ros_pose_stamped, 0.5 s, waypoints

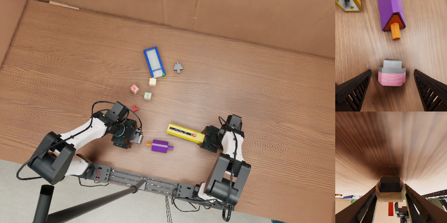R 240 -210 23, 5 50 -86, -99 11 1, 50. L 182 97 23, -6 -42 -91, -99 10 2, 85. Camera 55 -100 1172, 23 5 -97, 21 -98 0
right_pose: {position: {x: 0.2396, y: -0.2096, z: 0.0234}, orientation: {x: -0.645, y: 0.718, z: 0.177, w: 0.191}}
right_gripper: {position: 0.0499}
left_pose: {position: {x: 0.1825, y: 0.0969, z: 0.0230}, orientation: {x: 0.656, y: -0.722, z: 0.140, w: 0.167}}
left_gripper: {position: 0.0846}

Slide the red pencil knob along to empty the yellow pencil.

right_gripper: {position: 0.0429}
left_pose: {position: {x: 0.1919, y: 0.0908, z: 0.0837}, orientation: {x: 0.656, y: -0.718, z: 0.152, w: 0.175}}
left_gripper: {position: 0.0854}
